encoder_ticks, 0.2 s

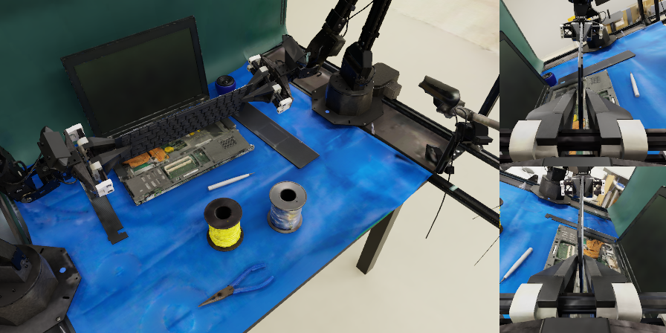R joints -24 -10 75 -21 -60 -13, 78 -141 152, 11 99 -10, 93 -7 37, 5. L joints 50 -1 72 56 -79 6, 101 164 155, -8 -100 0, -93 8 -37, 5. Camera -537 343 747, 52 -43 -73, -63 -77 0
1779,1929,2901,1814,1362,1906,5,2620,2036,2869,2686,1148,2115,5

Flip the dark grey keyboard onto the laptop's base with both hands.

1680,1992,2871,1711,1314,1815,0,2694,2100,2809,2771,1127,2223,0
